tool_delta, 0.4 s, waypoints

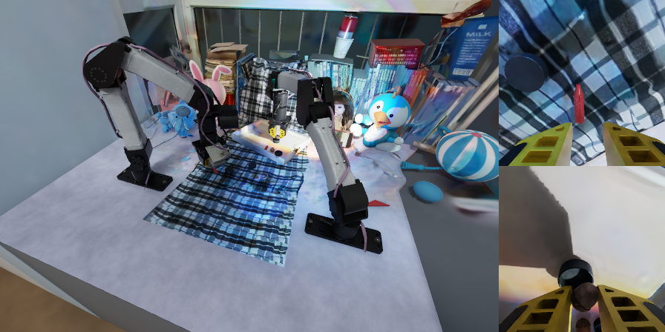R 122 497 812, 1 100 -6, 94 -3 -34, 20. L -140 489 617, -2 100 0, -83 -2 -55, 24. Camera 532, 0 63 77, 100 1 0

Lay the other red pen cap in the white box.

R504495505503504501488 L502494531502501499499
